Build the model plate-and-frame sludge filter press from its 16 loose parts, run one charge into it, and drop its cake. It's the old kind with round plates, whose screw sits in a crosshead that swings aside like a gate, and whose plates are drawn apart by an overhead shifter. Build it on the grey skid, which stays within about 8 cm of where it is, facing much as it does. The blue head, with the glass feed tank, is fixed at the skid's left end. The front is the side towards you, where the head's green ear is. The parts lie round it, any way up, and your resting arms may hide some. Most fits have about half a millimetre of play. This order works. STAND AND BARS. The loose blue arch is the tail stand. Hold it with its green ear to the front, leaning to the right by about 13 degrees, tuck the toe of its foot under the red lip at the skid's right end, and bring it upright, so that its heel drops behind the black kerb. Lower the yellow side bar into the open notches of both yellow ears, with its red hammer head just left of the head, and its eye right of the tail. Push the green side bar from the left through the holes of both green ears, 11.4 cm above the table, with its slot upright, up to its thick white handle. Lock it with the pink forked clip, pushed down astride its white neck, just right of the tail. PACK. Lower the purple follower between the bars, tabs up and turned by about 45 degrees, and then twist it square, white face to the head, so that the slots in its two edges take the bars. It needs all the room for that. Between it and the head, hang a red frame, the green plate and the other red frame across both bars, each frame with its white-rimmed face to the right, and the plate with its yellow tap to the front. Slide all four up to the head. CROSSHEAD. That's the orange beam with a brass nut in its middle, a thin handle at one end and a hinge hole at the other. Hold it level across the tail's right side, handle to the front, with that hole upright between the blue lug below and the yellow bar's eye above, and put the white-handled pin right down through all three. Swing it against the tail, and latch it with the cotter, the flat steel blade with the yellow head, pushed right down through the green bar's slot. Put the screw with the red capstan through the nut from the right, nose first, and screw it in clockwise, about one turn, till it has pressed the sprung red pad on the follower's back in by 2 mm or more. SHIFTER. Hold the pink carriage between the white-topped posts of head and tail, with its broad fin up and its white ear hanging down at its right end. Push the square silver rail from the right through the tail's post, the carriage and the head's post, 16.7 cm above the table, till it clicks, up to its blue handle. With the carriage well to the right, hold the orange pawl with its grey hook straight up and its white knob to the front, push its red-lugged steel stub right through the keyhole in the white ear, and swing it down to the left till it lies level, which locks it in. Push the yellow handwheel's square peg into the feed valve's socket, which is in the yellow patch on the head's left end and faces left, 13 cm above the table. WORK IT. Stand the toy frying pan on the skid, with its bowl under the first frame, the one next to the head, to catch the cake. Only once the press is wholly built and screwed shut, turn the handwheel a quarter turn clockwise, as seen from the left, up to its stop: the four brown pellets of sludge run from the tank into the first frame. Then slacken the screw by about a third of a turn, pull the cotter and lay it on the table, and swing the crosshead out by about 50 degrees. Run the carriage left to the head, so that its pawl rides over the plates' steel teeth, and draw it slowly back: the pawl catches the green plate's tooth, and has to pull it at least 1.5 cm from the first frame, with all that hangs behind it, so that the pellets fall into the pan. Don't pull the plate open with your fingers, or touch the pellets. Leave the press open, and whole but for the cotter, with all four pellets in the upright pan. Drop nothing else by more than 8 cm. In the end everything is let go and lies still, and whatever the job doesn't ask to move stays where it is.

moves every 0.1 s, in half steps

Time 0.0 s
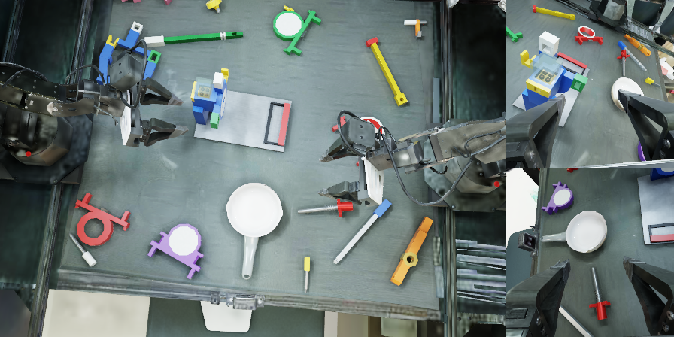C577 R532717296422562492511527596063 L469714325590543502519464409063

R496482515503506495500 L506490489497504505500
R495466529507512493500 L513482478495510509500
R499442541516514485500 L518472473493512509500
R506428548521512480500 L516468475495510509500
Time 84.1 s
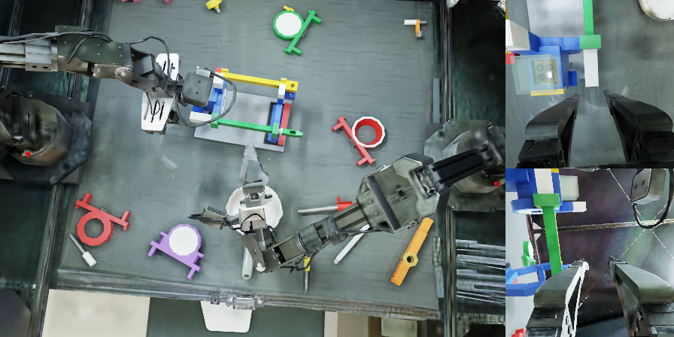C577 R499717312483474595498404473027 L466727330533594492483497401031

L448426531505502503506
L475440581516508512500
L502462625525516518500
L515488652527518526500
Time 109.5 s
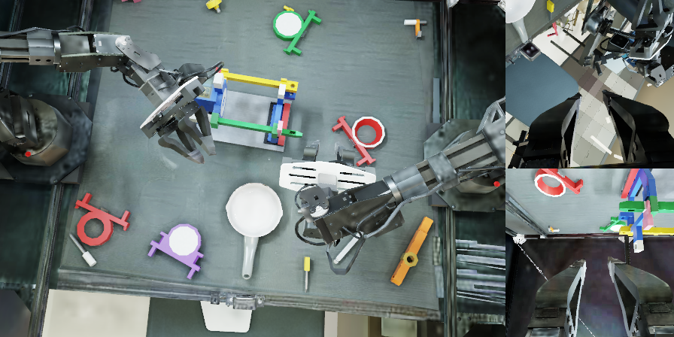C577 R538702307514576563401506514025 L482694297561532427560422516024

R649454455408490521500 L486514417557566464500
R635470447418488522500 L483518424555568463500
R618478444427488522500 L482522428552570461500
R595488448440490518500 L481524432550570459500
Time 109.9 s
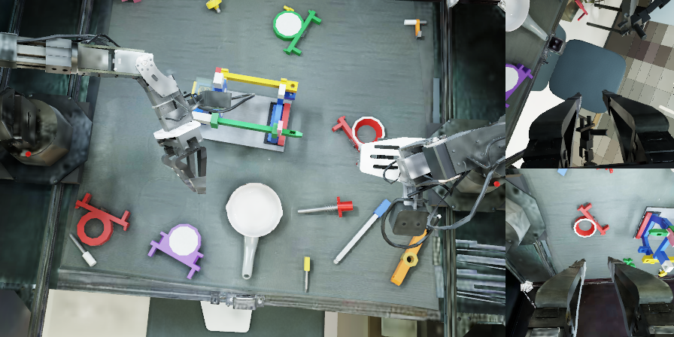C577 R562695299498598521400497507025 L478698283537547419538413467024

R579492452448490517500 L479524437548570460500
R558498460462492512500 L478526443544572458500
R543500467469494509500 L479528447541574457500
R523504478482496503500 L480528453540576457500
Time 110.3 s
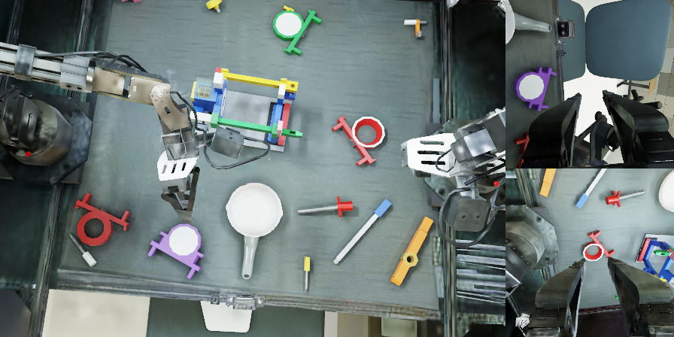C577 R573694293489599499401489503025 L473704273514562423495422437024

R506504489492498499500 L480530455540576457500
R497504492 L485528458538578457500
R495504495 L487528460536578458500
R495506495 L490528465534578460500
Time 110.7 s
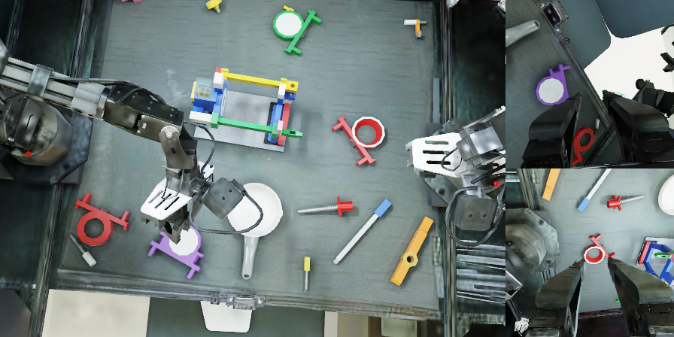C577 R573694293488599497401488503025 L469710266496577436448444436024

R495506495 L492526467532580460500
R495504495 L497526468530580461500
R497504496 L499524470530580461500
L501522469528582463500
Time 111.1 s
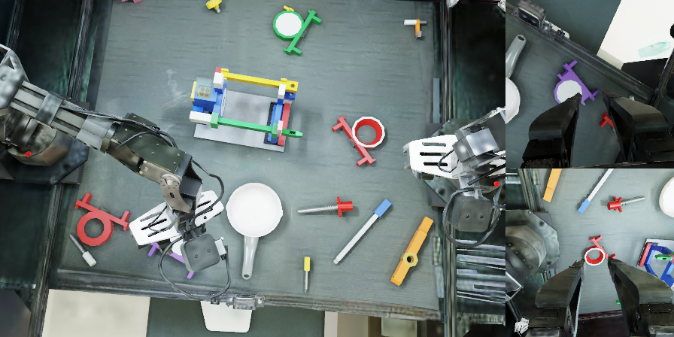C577 R573694292489599496401489503025 L466716261487589457412470463024

L505518471529582465500
L509518468529582467500
L513516465529582465500
L514518463529584467500
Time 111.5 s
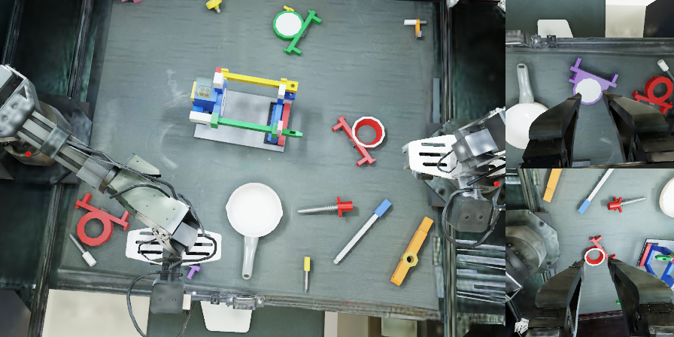C577 R573695292489599496401489503025 L466721257488598481401490509024

L516518461529582469500
L515540465524566474500
L513558469519552479500
L513570482510528486500
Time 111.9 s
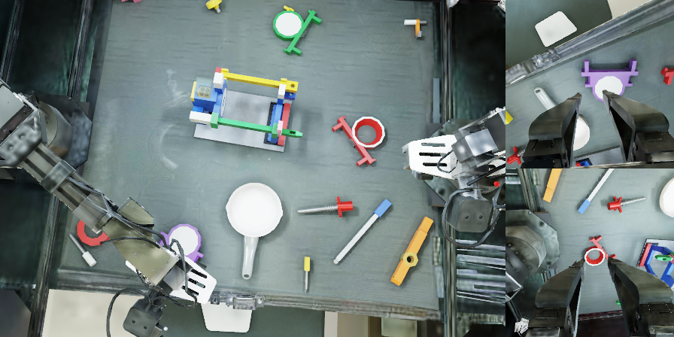C577 R573695292489599496401489503025 L468729252497600498411499545024

L507576493503512493500
L504566497
L503552495
L503528495
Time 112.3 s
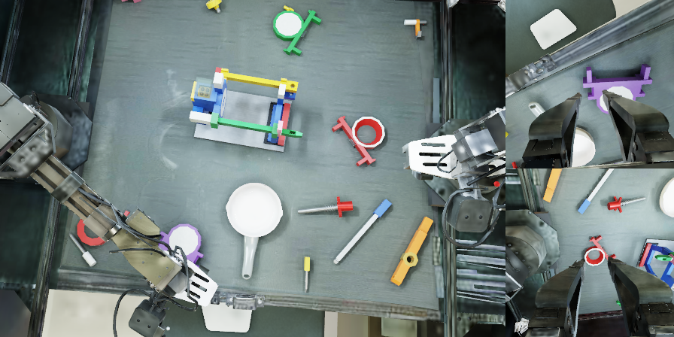C577 R573695292489599496401489503025 L468740252498600499412499547024

L504512497
L502502498
hold
L503498495
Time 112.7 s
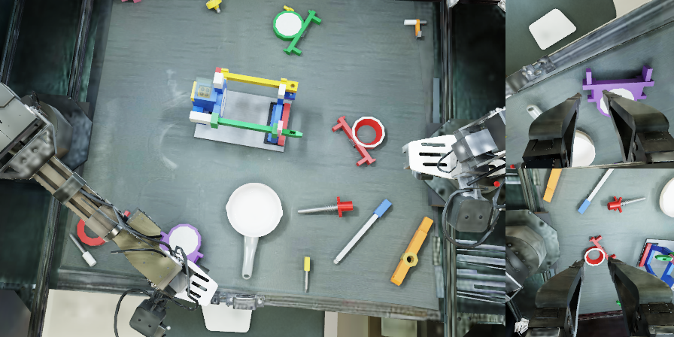C577 R573695292489599496401489503025 L468741252499600499412499547024

L504498497
L503498495
L502498498
hold
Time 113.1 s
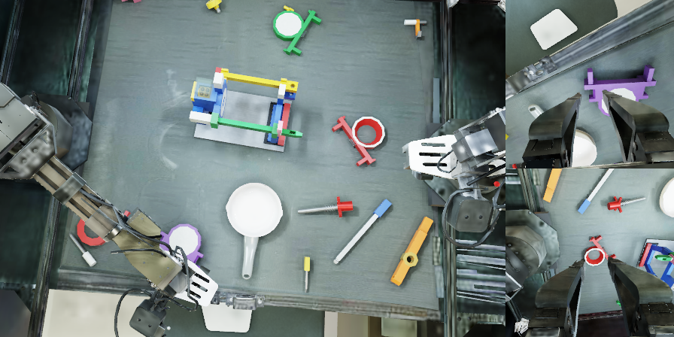C577 R573695292489599496401489503025 L468741252499600499412500548024

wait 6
L500514498
L500530498
L498544500
L496548501
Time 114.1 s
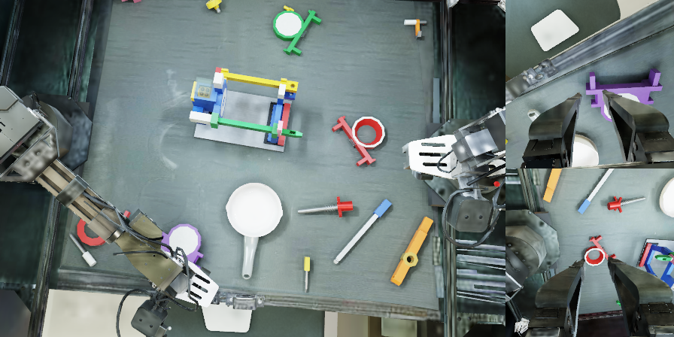C577 R573695292489599496401489503025 L469745251500600498412501548024

L496544501
L496530501
L498524502
L498526502
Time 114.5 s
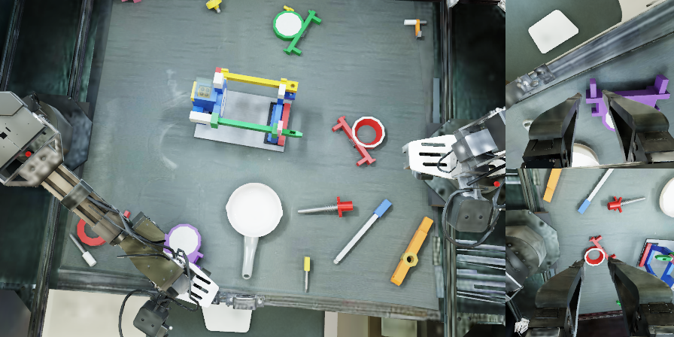C577 R573695292489599496401489503025 L469750251500600498412501548024

L496526503
L496524503
L498518502
L499520504
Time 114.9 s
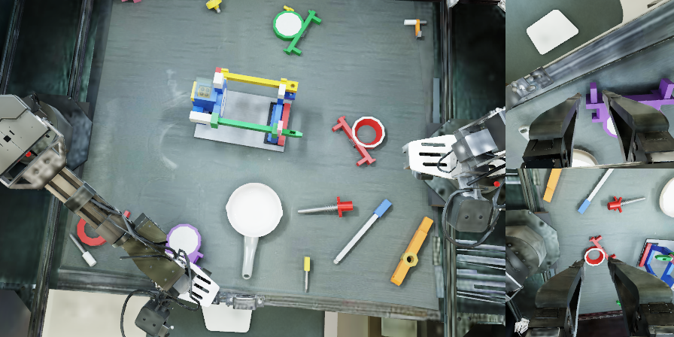C577 R573695292489599496401489503025 L469752251500600498412501548024

L499522504
L499518504
L498512502
L497508505
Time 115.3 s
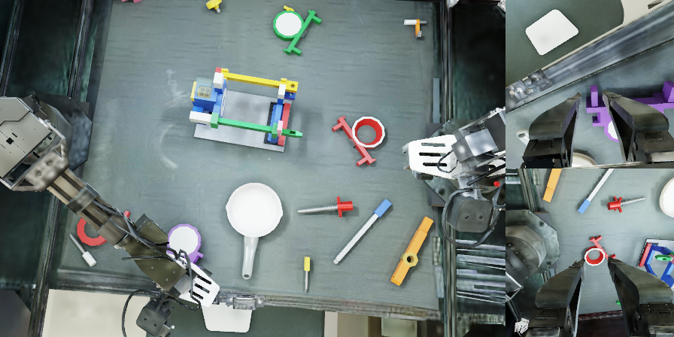C577 R573695292489599496401489503025 L468754251500600498412501548024

L497506505
L498506502
L497506505
L498504502
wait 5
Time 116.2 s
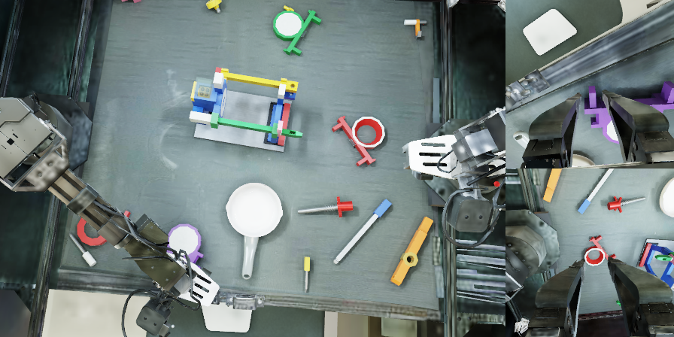C577 R573695292489599496401489503025 L468755251500600499412500548024

L500500500502500500476
L500502500502500500476
L502498500500500500489
L502498500500500500493
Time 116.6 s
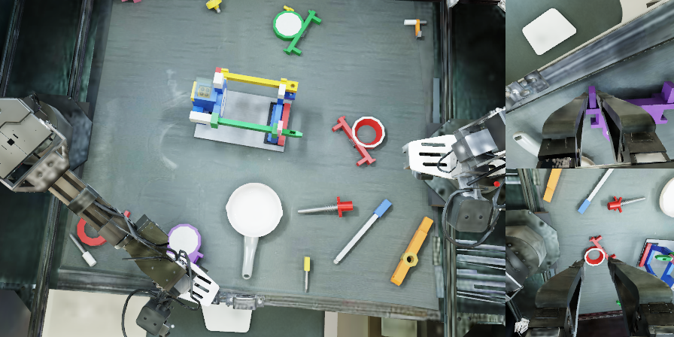C577 R573695292489599496401489503025 L468755251499600499412500548008

L502498498500500500493
L500500498500500500493
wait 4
R484492501499512504500 L500476502
R469484499497524507500 L501452504
R445470497492542511500 L501424528
R429460498490554516500 L504394548495500495493
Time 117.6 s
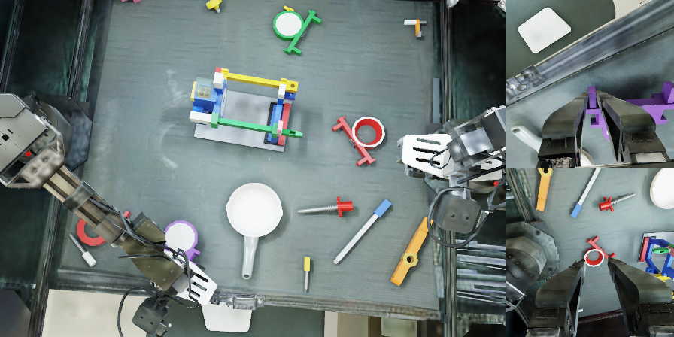C577 R567692291485599495403486521025 L467749253498600501413498549008

R411450501487568520500 L519380576488480490493
R401442502484576523500 L531378600482460487493
R393440505480578524500 L551390601473438482493
R394438509478578524500 L562404593468426481493
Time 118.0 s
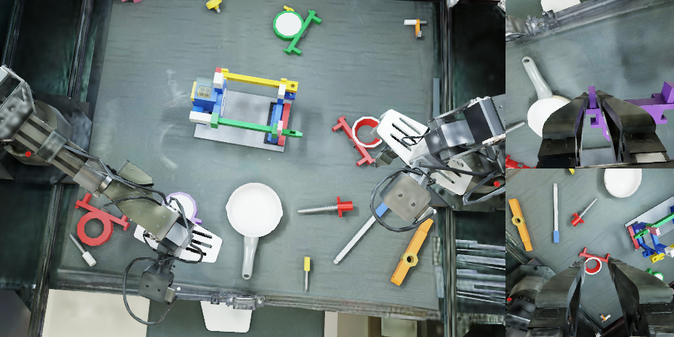C577 R551683291472596495425481563025 L473730268507599490403509524008

R395436513476578524500 L567418584466422479493
R395434515474578527500 L566424580464422478493
R394438520472576527500 L566424582462422478493
R392438520470574527500 L565424587462422476493
